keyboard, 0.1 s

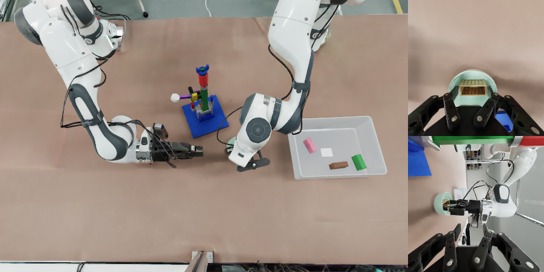R -43 843 252, 100 -2 -3, -2 -100 0, 58. L 116 982 297, -4 99 13, -96 0 -26, 76. Camera 1022, -3 94 35, 100 4 0

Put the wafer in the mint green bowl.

L> r7
